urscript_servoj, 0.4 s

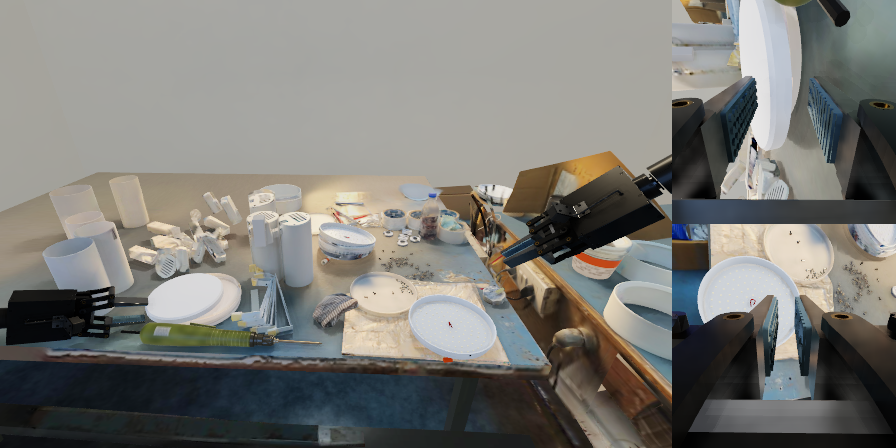R joints 20 28 -71 123 82 -73, 609 -331 205, 34 55 -76, 94 -17 30, 11. L joints 18 21 -53 11 -70 12, 657 439 37, 49 -80 -35, -19 30 -94, 36. Torso joints 54. Base. Camera 100 0 521, 90 0 -44, 0 -100 0
servoj([0.3540, 0.4858, -1.2417, 2.1448, 1.4264, -1.2665]) # right
rq_move(220) # right
servoj([0.3188, 0.3738, -0.9270, 0.1910, -1.2255, 0.2043]) # left
rq_move(147) # left
set_torso([0.054])
set_base([0.000, 0.000, 0.0000])

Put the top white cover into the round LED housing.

rq_move(215) # right
servoj([0.3176, 0.4014, -0.9309, 0.1909, -1.1933, 0.1979]) # left
rq_move(139) # left
set_base([0.000, 0.000, 0.0003])
